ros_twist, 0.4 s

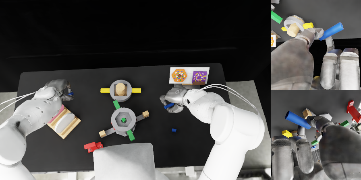R 456 -212 142, -5 20 -98, -95 -31 -1, 12, tips -51 -82 194, -47 -101 193, -30 -76 98, -10 -80 91, 9 -86 81. L 560 247 179, 2 -21 -98, 94 34 -6, 10, tips -41 86 188, -42 105 189, -25 80 97, -5 82 92, 13 87 82. Camera 69 -34 1240, 41 -3 -91, -10 -99 -2

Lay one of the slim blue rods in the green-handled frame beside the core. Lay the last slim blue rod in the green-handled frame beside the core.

right_twist: {linear: {x: -0.011, y: 0.250, z: 0.003}, angular: {x: 0.43, y: -0.01, z: -0.26}}
right_gripper: {position: 0.000}
right_thumb: {thumb_x: 0.000, thumb_y: 0.000, thumb_z: 0.000}
right_index: {index_x: 0.000, index_y: 0.000, index_z: 0.000}
right_middle: {middle_x: 0.000, middle_y: 0.000, middle_z: 0.000}
right_ring: {ring_x: 0.000, ring_y: 0.000, ring_z: 0.000}
right_little: {little_x: 0.000, little_y: 0.000, little_z: 0.000}
left_twist: {linear: {x: 0.000, y: 0.000, z: 0.000}, angular: {x: 0.01, y: 0.00, z: 0.00}}
left_gripper: {position: 0.000}
left_thumb: {thumb_x: 0.000, thumb_y: 0.000, thumb_z: 0.000}
left_index: {index_x: 0.000, index_y: 0.000, index_z: 0.000}
left_middle: {middle_x: 0.000, middle_y: 0.000, middle_z: 0.000}
left_ring: {ring_x: 0.000, ring_y: 0.000, ring_z: 0.000}
left_little: {little_x: 0.000, little_y: 0.000, little_z: 0.000}
